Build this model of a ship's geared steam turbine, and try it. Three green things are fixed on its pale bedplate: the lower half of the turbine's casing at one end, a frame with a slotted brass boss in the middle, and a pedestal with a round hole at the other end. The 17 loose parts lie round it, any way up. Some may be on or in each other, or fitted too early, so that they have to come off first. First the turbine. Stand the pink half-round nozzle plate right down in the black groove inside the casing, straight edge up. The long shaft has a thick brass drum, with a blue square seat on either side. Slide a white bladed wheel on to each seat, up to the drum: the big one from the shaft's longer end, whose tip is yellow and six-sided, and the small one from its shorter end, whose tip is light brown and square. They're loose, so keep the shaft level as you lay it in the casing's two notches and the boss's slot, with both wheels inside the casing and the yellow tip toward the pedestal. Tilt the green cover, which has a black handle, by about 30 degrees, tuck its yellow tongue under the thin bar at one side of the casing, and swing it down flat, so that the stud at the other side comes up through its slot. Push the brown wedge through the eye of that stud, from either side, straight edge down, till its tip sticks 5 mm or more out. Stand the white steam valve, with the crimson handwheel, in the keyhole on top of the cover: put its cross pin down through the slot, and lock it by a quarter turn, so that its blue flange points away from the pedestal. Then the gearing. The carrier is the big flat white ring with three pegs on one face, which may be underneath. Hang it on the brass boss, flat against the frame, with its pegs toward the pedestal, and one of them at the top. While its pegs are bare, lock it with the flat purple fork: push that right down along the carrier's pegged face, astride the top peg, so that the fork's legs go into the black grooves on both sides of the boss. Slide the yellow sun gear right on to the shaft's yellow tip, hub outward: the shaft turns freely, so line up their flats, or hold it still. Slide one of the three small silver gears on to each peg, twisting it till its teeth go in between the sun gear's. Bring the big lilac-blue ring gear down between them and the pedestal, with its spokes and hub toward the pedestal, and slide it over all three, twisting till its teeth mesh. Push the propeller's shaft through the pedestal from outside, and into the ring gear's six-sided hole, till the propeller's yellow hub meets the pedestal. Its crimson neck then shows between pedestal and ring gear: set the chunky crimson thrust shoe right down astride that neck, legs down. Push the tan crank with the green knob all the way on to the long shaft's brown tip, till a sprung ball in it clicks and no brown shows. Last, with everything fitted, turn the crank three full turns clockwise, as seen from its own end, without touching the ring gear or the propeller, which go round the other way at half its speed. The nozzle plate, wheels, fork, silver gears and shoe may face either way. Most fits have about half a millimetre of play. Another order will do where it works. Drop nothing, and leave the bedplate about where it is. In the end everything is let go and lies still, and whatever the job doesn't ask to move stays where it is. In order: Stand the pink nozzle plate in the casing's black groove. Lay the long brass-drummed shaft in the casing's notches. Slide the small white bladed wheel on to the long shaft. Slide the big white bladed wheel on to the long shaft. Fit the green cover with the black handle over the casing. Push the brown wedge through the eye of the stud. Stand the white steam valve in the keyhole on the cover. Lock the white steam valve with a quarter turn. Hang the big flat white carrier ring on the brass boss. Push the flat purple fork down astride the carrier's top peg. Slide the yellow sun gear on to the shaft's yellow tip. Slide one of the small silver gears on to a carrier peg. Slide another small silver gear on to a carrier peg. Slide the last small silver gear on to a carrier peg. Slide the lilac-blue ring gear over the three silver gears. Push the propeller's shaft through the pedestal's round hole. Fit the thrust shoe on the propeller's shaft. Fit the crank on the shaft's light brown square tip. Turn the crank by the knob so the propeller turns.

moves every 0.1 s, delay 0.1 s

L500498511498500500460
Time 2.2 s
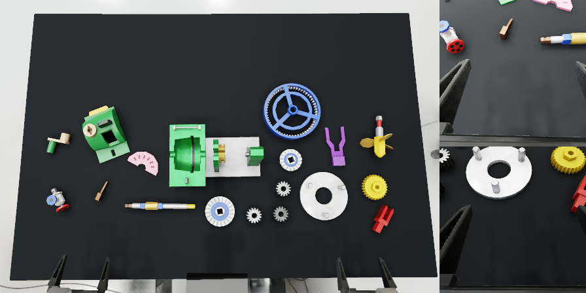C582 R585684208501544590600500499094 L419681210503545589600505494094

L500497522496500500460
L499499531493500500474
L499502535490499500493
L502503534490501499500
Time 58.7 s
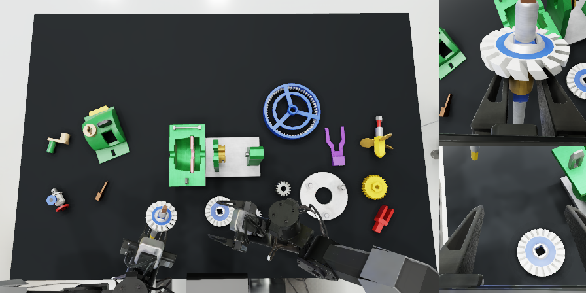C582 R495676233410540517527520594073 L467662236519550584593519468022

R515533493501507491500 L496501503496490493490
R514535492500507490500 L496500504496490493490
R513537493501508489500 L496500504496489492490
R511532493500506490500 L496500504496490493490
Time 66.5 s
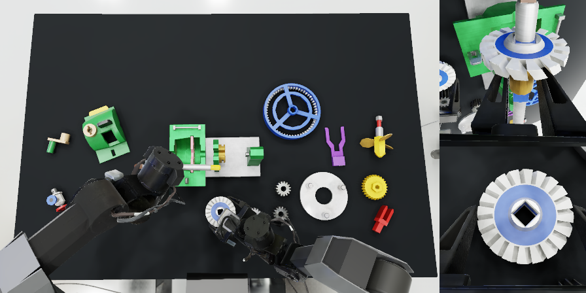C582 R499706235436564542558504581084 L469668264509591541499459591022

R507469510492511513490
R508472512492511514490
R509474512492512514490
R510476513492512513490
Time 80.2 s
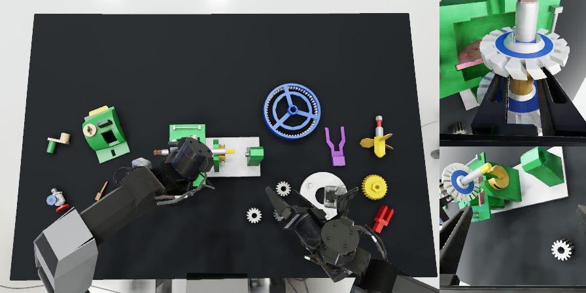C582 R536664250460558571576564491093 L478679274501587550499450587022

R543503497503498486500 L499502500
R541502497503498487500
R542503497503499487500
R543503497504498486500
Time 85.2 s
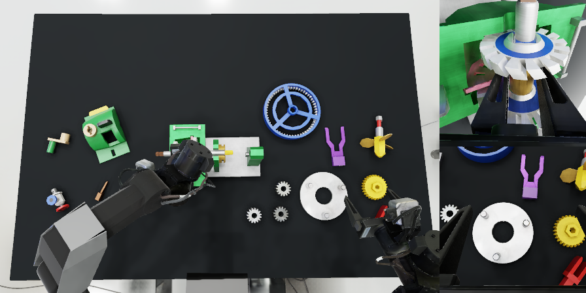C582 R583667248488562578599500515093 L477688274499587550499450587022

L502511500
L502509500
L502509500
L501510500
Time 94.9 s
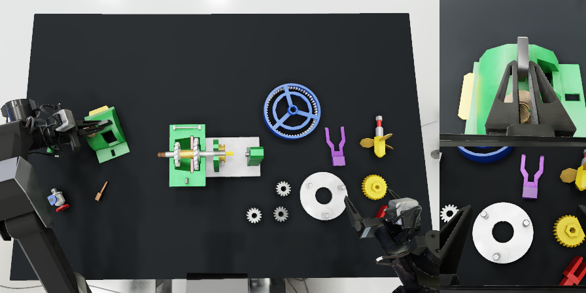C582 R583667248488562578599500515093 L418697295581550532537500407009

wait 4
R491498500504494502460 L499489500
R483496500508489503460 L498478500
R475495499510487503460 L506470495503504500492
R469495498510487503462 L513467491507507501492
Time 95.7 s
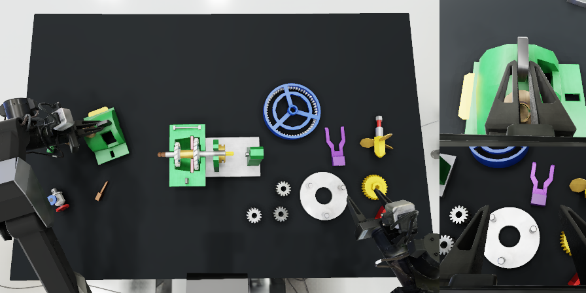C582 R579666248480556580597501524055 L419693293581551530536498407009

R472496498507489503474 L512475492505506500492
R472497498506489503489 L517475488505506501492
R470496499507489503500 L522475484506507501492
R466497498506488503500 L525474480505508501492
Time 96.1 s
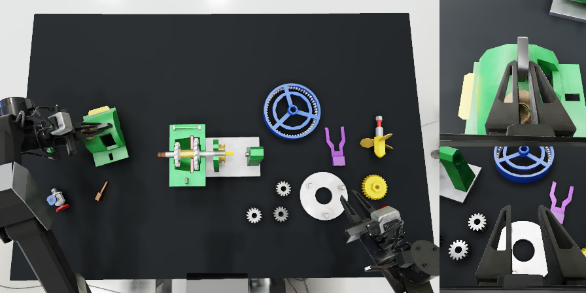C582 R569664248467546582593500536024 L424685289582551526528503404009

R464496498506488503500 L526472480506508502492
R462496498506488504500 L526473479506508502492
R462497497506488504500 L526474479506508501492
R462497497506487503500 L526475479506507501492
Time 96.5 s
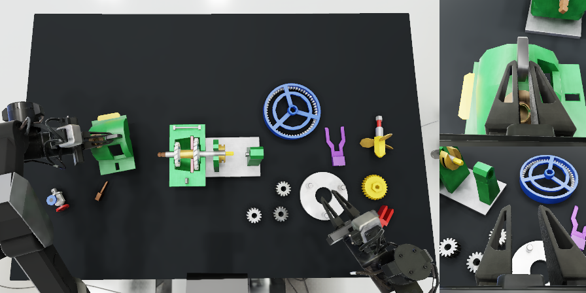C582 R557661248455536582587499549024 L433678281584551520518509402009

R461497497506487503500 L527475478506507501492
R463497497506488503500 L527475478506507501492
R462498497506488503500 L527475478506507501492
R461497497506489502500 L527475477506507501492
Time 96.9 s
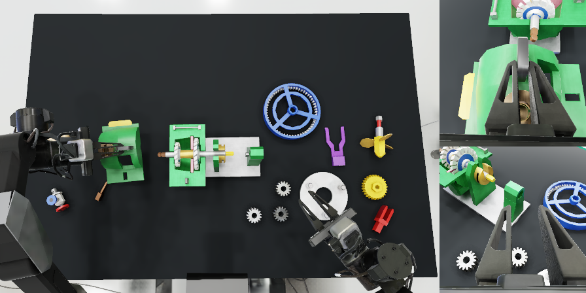C582 R544659247442526577579496561024 L443671274584552515508515401009

R462498497506489502500 L526476477505507501492
R461496497506488503500 L526476477505508501492
R460496498506488503500 L527477477506508501492
R460495498506488503500 L527477478506508500492
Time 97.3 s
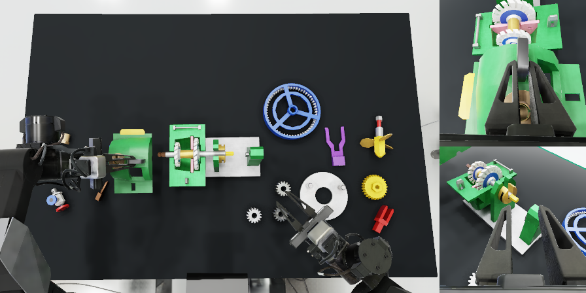C582 R531656246431517570570492571024 L452664265584554510499519402009

R461495498507489503500 L527476477506508500492
R461496498507489502500 L527477477506508501492
R462497497506489502500 L526478477507508500492
R461496498506489503500 L525478479507508500492
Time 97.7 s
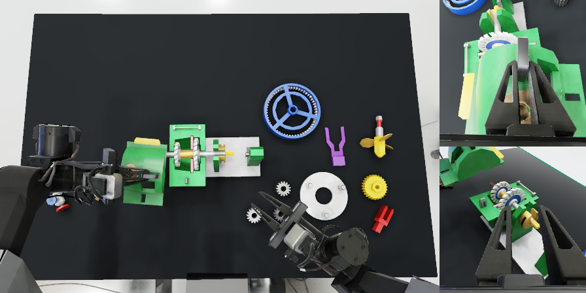C582 R517654246421508561560487579024 L462657257583556504489524403009

R460496498507488503500 L523479480506508500492
R463497498507489502500 L520483483505508499492
R463498498507489502500 L516484487506508499492
R462495498507489503500 L514487490506507500492
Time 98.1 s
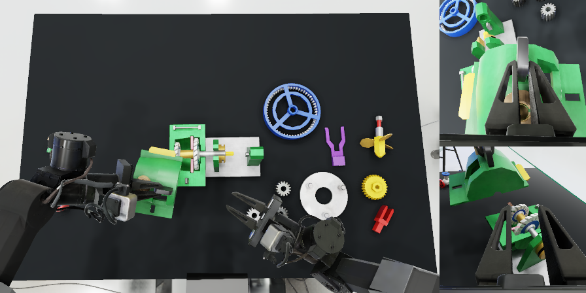C582 R505652245414500551550481585024 L469653250583556499480527406009

R466497499506490502500 L511489492505506500492
R470498499505491502500 L507491495504504499492
R475499499505492502500 L503494499503502499492
R478500499504493501500 L501496501
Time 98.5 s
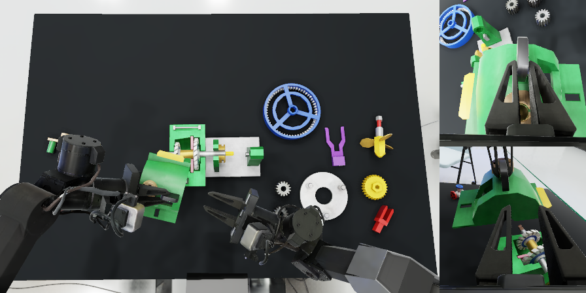C582 R492649245408492537538474589024 L473650247582558496473531409009

R481501499503494500500 L500496501
R486499498502495500500 L500496501
R489499499502496501500 L500496501
R490499500502497501500 L500497501
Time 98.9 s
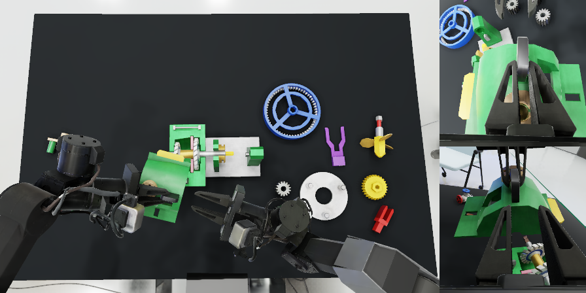C582 R486649245405490530532470590024 L473650247582558496473532409009

R490501501502497501500
R490500501502497501500
R491501502502497500500
R492501502
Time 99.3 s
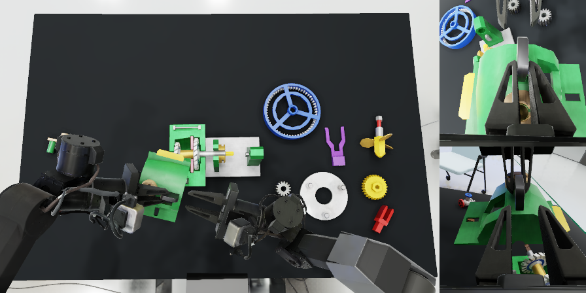C582 R483649245404488526529468590024 L473649247582558496473533409009

R495500501
R497500499
R498500499
hold
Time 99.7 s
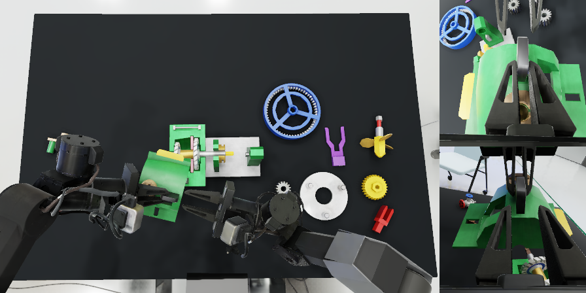C582 R481649246404488525528467590024 L473649247582557496473533410009

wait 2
R496500500
R493500500
R492499499
R492499499
R492499499500499501500
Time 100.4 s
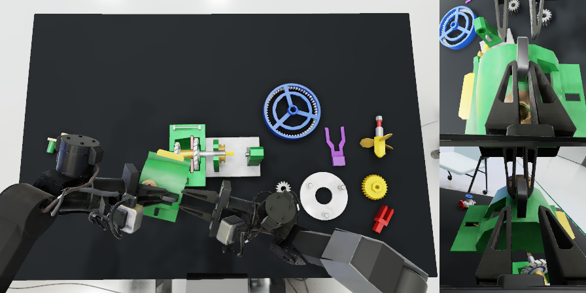C582 R479648246404488525528467590024 L473649247582557496473533410009

R493499500
R492500500
R492499500499499501500
R493499499
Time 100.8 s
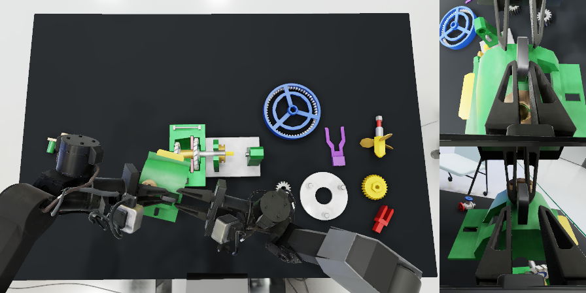C582 R477648246404487524527467590024 L473649247582557496473533410009

R496500499
R498499499
hold
hold
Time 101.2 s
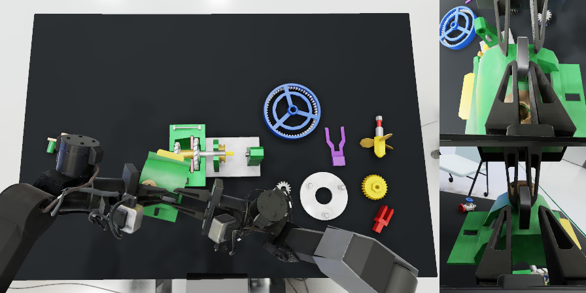C582 R476648247404487524527467590024 L473649247582557496473533410009

hold
R499500499499500500477
R500500499500500500477
R500500499500500500490
R500500499500500500493
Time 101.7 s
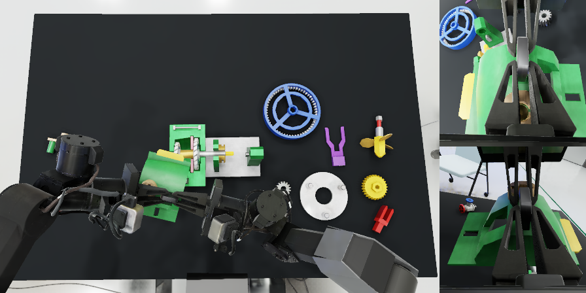C582 R476648246404487524527468591009 L473649247582557496473533410009

R500500499500500500493
R500500499500500500493
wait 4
R501498501501500500493 L500501500499500500514
R502497502 L499502500499500500512
R502497502 L499503500499499501509
R503494503 L498504500
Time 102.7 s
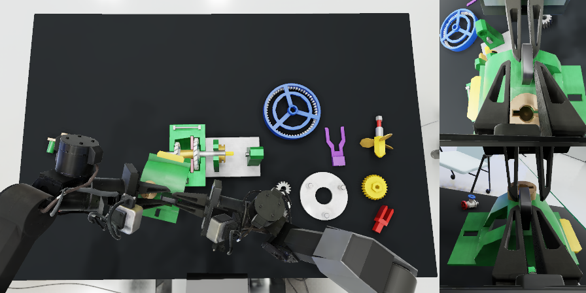C582 R475650246403489524526468591009 L473648247583556496473534410020

R503494503 L489497501
R502494502 L480491502
R503493503502501502492 L471490502495492504500
R503493503502501502492 L466494502491485507500
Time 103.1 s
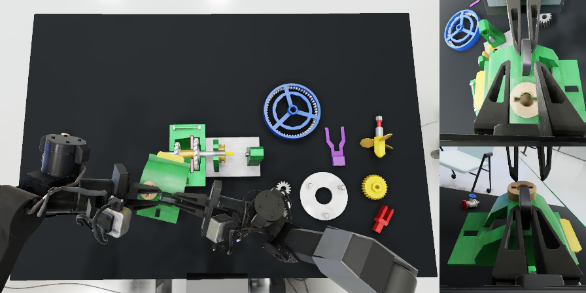C582 R475650246403490524526469591009 L469644247583556498474535410020

R504493509494499502492 L466504500490482508500
R505495515486496502492 L467509499491482508500
R507495523483495501492 L468517497490481508500
R509496530483496500493 L468522496489481509500
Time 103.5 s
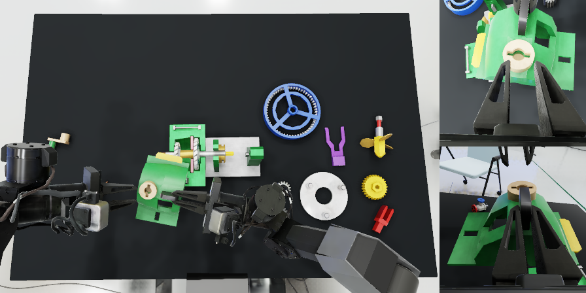C582 R476649248402491519521481596009 L457645248577563509492524403020

R510497532483496500493 L469524495490481509500
R510497533483496501492 L470524495490481508500
R509500534482496500492 L470527495490481509500
R508502535482496499492 L470529495490481509500
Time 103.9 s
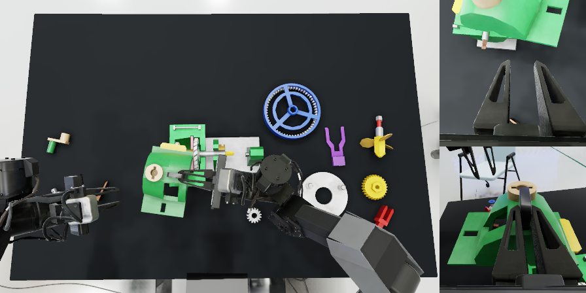C582 R479648259401495514513507599009 L446652247568571519514513402020

R508503535483496499493 L471530494490481509500
R509504534483496500492 L471531493489481508500
R509506533482496500492 L472532493489481508500
R508508533482496499492 L472533493489481508500
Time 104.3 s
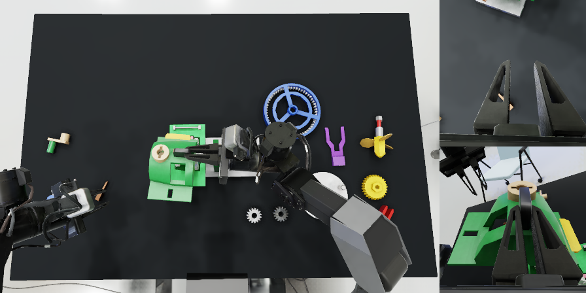C582 R482648271400498507506533594009 L436662246555580526537505407020

R506511530482495499492 L474534493490482508500
R506513528482495499492 L474534493489481508500
R504520520485496499492 L476536492489482508500
R502525513489498499492 L476537492489482508500
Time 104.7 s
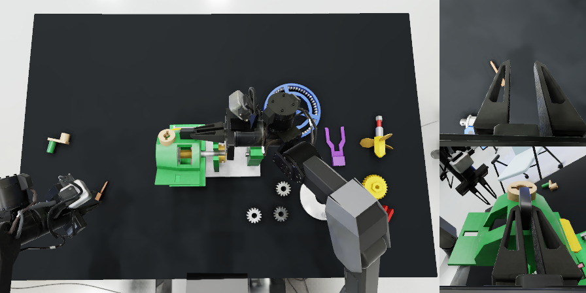C582 R485651281400499500500555584009 L426673245540587529559500419020

R501519506494499499492 L485526493492489505500
R500515503 L486527493491489504500
R500512501 L483533494490485506500
R501513501 L481541492488482507500
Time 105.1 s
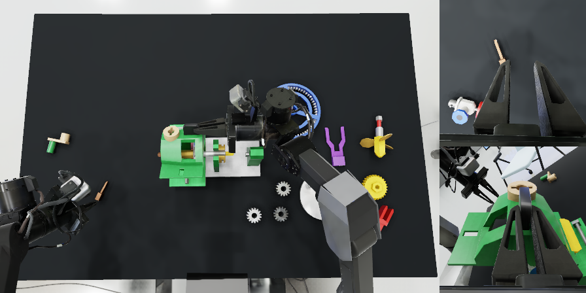C582 R485658284400500499499560580009 L420682245528592529573499432020

R500513500 L484541492488483506500
R500509500 L490529492491490504500
R501504501 L493526493492492503500
L493525494492491504500
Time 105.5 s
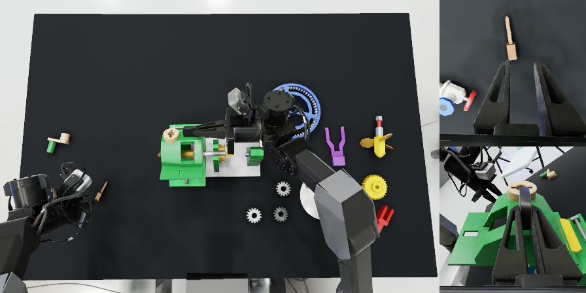C582 R485661283400500499499560580009 L415693244517595524585498447020

L493526494492491504500
L495524493492492503500
L496517493494496502500
L498515494495497502500
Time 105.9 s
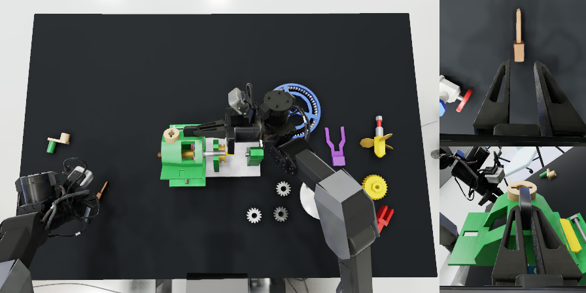C582 R485661283400500499499560580009 L413699245512597522590499456020

L498514495496497502500
L499514494495497502500
L498514493495497502500
L498514494495497502500
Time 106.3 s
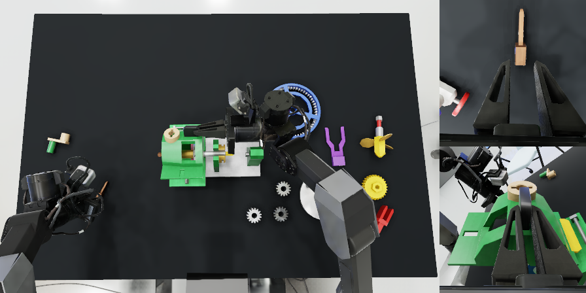C582 R485662283400500499499561580009 L413702245510597520591500459020

L498515494495497502500
L499513494495498501500
L499510493496499501500
L498507493496499501500
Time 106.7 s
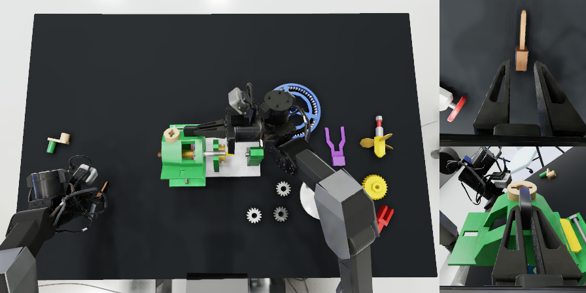C582 R485661283400500499499561580009 L413705245509598519592500461020

L498506493497499501500
L498505494497499501500
L498505494496499501500
L498504495497499501500
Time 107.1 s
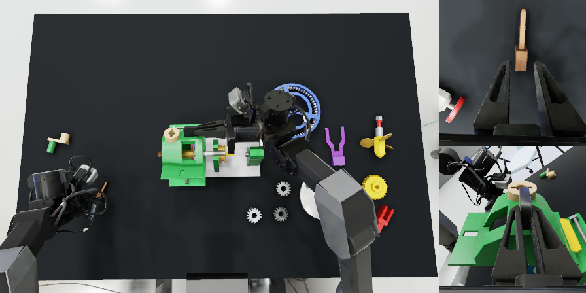C582 R485661284400500499499561580009 L413705245508598518592499461020

L499503497
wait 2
R500499500
R501498501
R501501501
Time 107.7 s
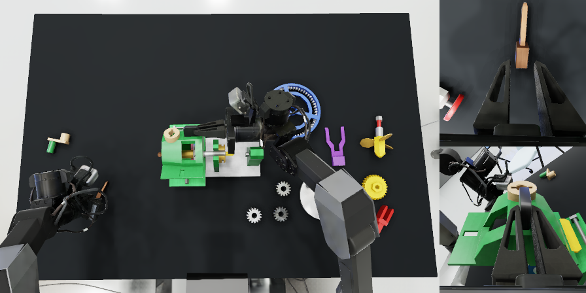C582 R485661284400500499499561580009 L412706244508598516592499462020

R500504501
R500506501
R500507501
R500506502
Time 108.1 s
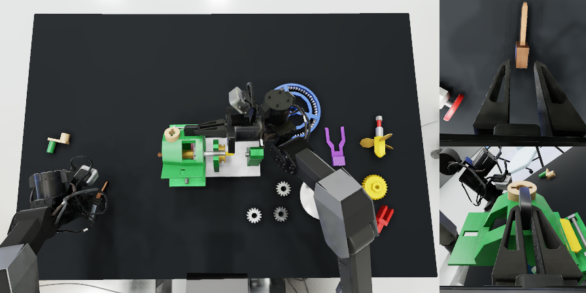C582 R485662284400500499499560580009 L412706244507598516592499462020

R500506503
R500505501503501501492
R500504500507501501492
R499503496508500500492
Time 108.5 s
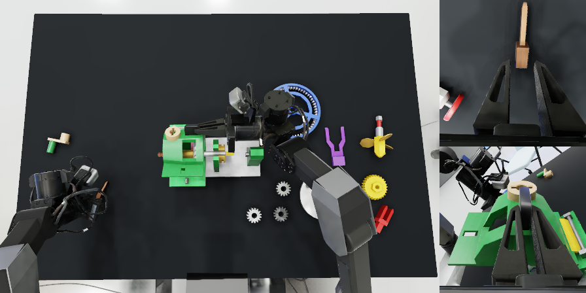C582 R485664285400499499499559581009 L412706244507598516592499462020

R498501494509500500492
R499500495507500500492
R500500495507500500492
R500501494509500500492
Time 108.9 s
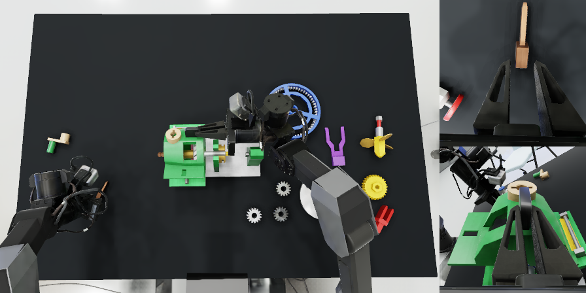C582 R485666283400499499499550587009 L412706244507598516592499462020

R500502493510501500492
R500502493510501500492
R500501493509501500492
R500501493509501500492
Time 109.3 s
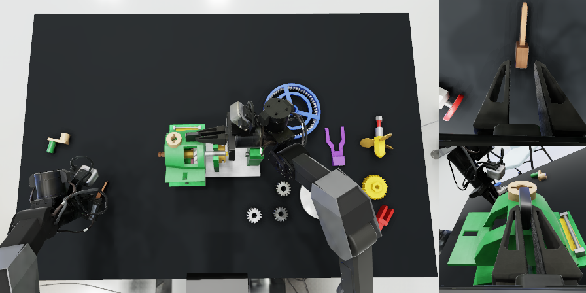C582 R485667281400499498498539592009 L412706244507598516592499462020

R500502493510500500492
R500502493509500500492
R500503494509501500492
R500503493510501500492
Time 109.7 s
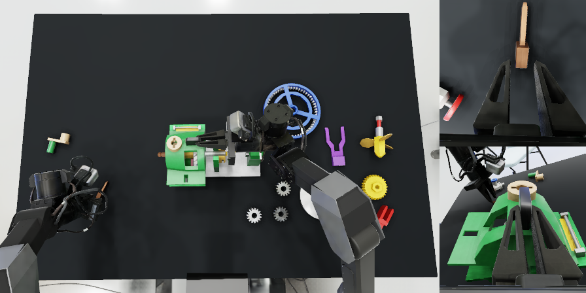C582 R485668278400499498498527596009 L412706244507598516592499462020

R500501495507500500492
R500501495506500500492
R500502495508501500492
R500502496506501500492
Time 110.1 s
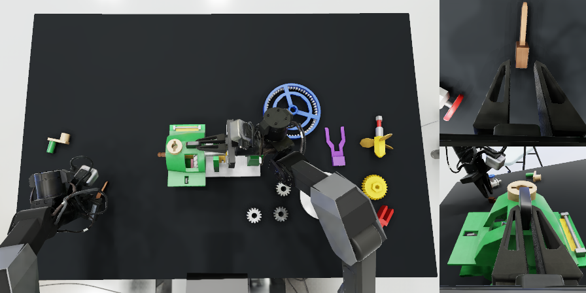C582 R485670276400499498498517599009 L412706244507598516592499462020

R500502495506500500492
R500504495508500500492
R500504495509501500492
R500504494509501500492
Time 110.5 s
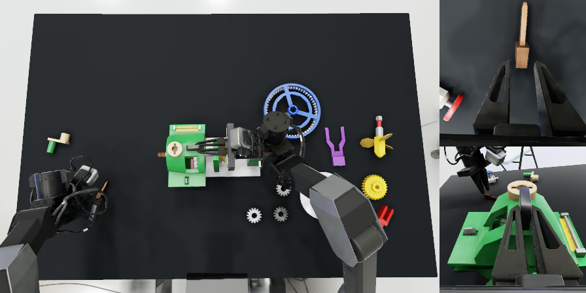C582 R485671275400499498498509600009 L412706244507598516592499462020

R501505497506501499492
R501506500
R501505501
R501505500
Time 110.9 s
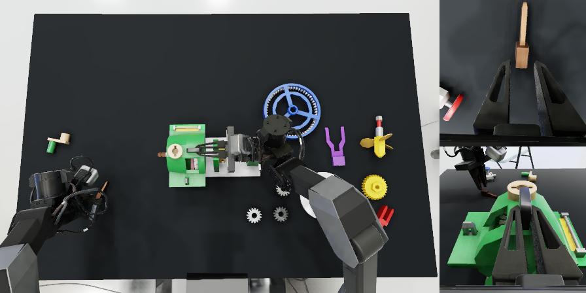C582 R485672273400499499499501600009 L412706244507598516592499462020

R500504500
R500504500
R500504500
R499504500
R499503500
R500503500
R500502500
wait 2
L500503500500500500510
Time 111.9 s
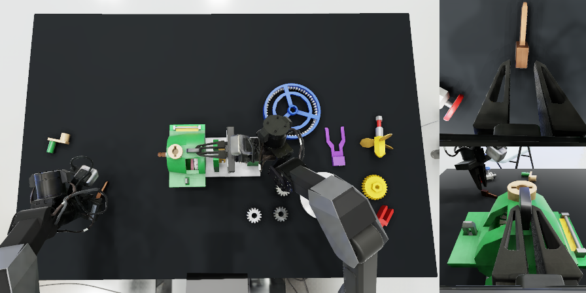C582 R485672273400499499499500600009 L412706244507598516592499462020

L500506500500501500510
L500506500500501500506
L501507501
L501507501500502500500
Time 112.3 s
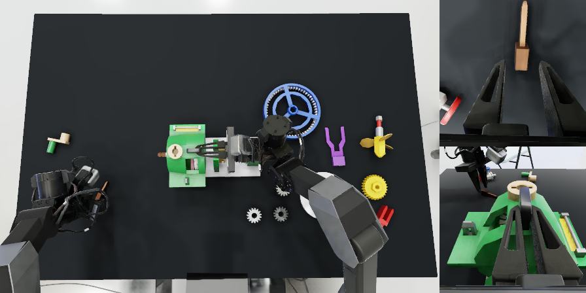C582 R485672273400499499499500600009 L412708244508598516592499461029

L501507501
L500507501
L500507501
L500507500
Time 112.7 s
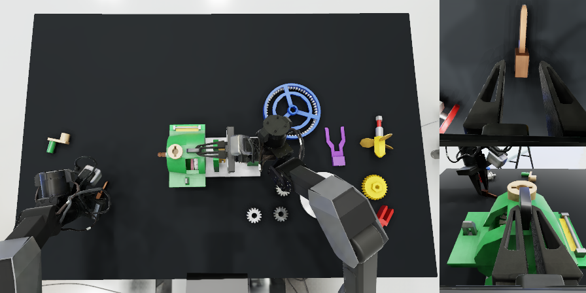C582 R485672273400499499499500600009 L413710244508598516592499460029

L500504500
hold
hold
hold
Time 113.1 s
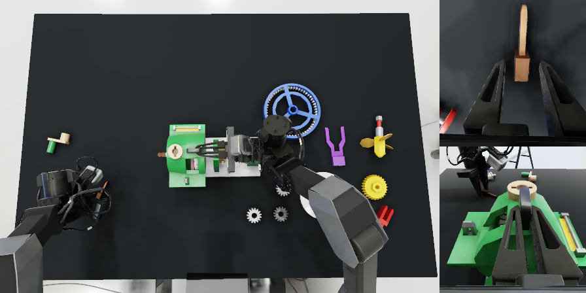C582 R485672273400499499499500600009 L413712244508598516592499460029

L500500501500501501471
L500500501500501501471
L500500501500501500484
L500500500500501500490
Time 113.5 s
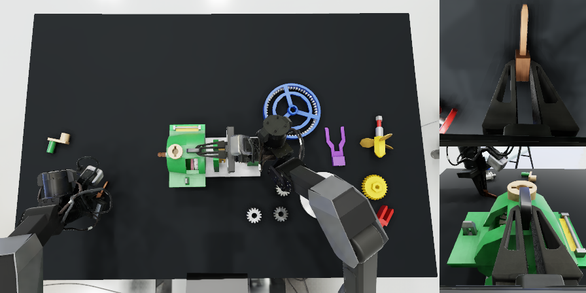C582 R485672273400499499499500600009 L413712244507599515592499460011

L500500500500500500490
L500500500500500500490
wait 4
R500498499500499500522 L500487501
R501496499500499500522 L499475501501499500490
R501496500499500500517 L506468505502507500490
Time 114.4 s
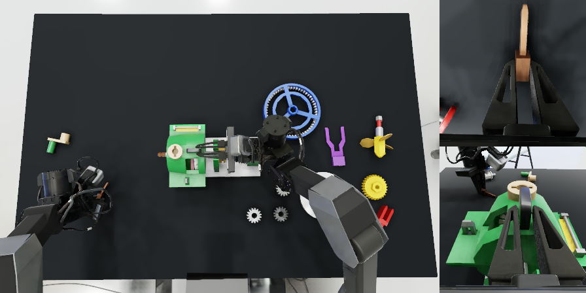C582 R485672273400499499499499600013 L413712243508599514591499459012

R500497500 L512465508503515500490
R511498500 L522468509503519500490
R522500500 L528471509502519500490
R531500501497506498500 L532474509502520500490
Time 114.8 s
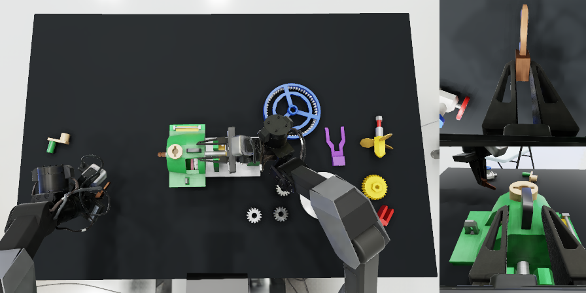C582 R487672273400499498498499600029 L418700245510599512582499443012

R534499501495512496500 L534475510501520499490
R523496499496508497500 L523483507501513499490
R525494495496509497500 L523485507501513499490
R531496494495514495500 L527485506500516500490
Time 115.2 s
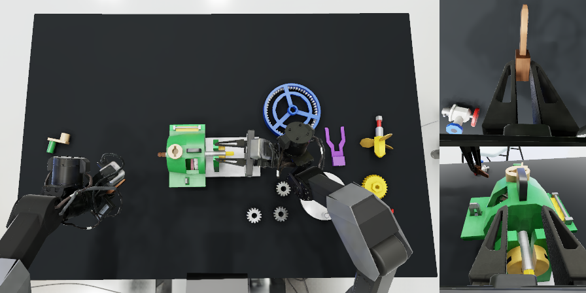C582 R498672273400503508509502600029 L428692248513599511567499426012

R526498493495510496500 L523487507501512499490
R527493493497510497500 L523488507501512500490
R533494492496513496500 L526486506500515501490
R529497491495511496500 L525488506500514499490
